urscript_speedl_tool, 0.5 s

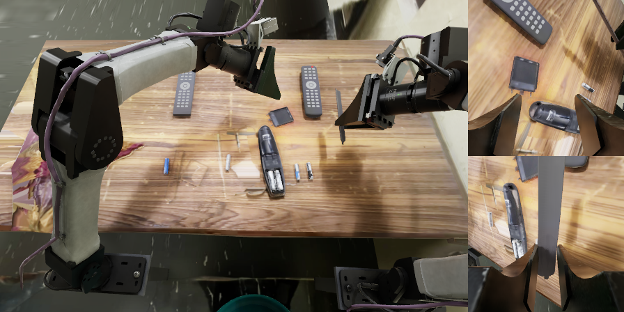R 242 484 322, -53 73 43, 82 57 3, 21. L 77 484 415, 86 51 6, 39 -56 -73, 63. Camera 594, -2 90 44, 100 2 0

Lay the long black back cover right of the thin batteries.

speedl(in_tool([-0.055, 0.157, -0.045, -0.74, 0.03, -0.25]), a=5) # right
rq_move(255) # right
speedl(in_tool([0.011, 0.029, 0.096, 0.34, -0.29, 0.77]), a=5) # left
rq_move(45) # left
